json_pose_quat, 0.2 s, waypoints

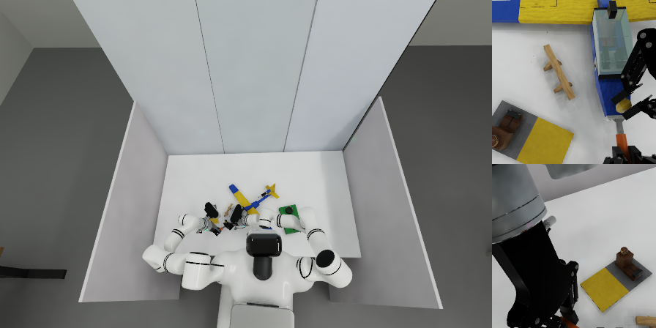R 283 179 85, 15 62 -77, 91 -38 -13, 12. L 247 224 59, 6 -32 -95, -78 -60 15, 12. Camera -90 41 1522, 46 2 -89, 0 -100 -2
{"right": {"position": [0.283, 0.179, 0.085], "rotation": [0.234, -0.796, -0.503, -0.243], "gripper": 0.012}, "left": {"position": [0.247, 0.224, 0.059], "rotation": [0.133, 0.889, -0.427, 0.098], "gripper": 0.012}}

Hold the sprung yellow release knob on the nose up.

{"right": {"rotation": [0.234, -0.795, -0.503, -0.243], "gripper": 0.000}, "left": {"position": [0.249, 0.221, 0.058], "gripper": 0.007}}
